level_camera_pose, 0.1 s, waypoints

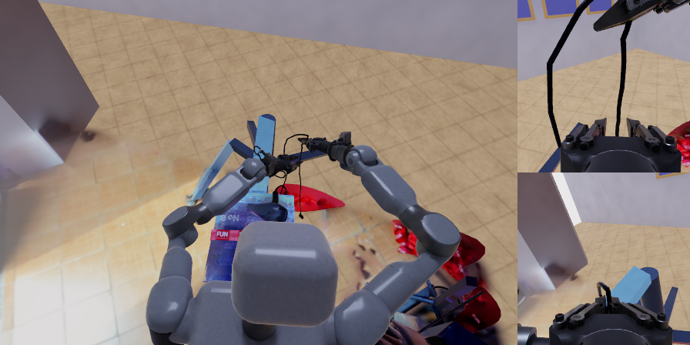R 174 990 840, -63 42 65, 77 30 56, 5. L 188 1123 830, 73 42 54, 59 0 -80, 32. Camera 1193, 0 83 56, 100 0 0
R543747460437542565577530556005 L547781458573542554559500420032

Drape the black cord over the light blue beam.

R544747460437542565577531556000 L548782458574541553558500419025
